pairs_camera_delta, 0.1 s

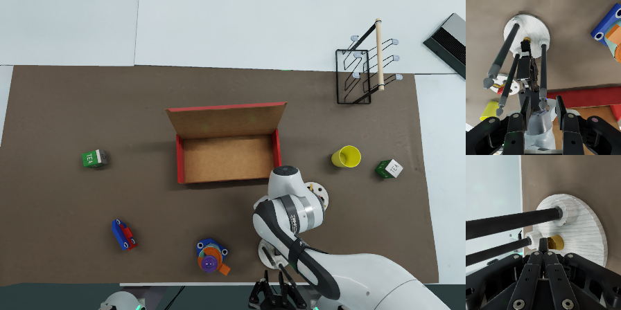R 155 338 811, 3 87 50, -5 -50 87, 0. L 109 327 628, 5 -34 94, -99 -12 1, 36. Camera 882, 2 -15 -99

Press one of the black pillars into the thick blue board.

R: grip=+1 | L: position x=+1 y=-5 z=+4 rotation rx=+1.6 ry=-1.1 rz=-0.4 grip=-1
